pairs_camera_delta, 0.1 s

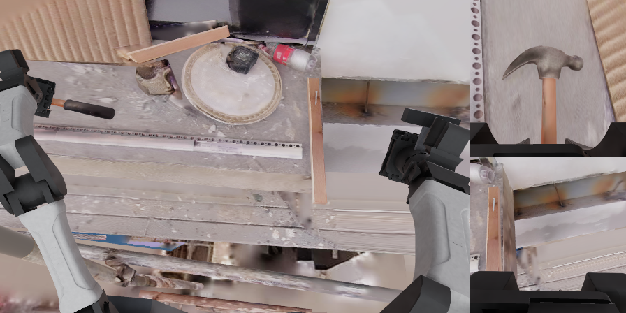R 352 25 757, 17 -26 95, 97 24 -10, 26. L -529 -159 961, -44 -9 89, 21 -98 1, 47. Camera 813, 1 -46 -89

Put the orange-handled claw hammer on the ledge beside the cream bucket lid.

R: grip=-1 | L: position x=+2 y=+3 z=+5 rotation rx=-0.5 ry=+0.8 rz=+0.5 grip=+1
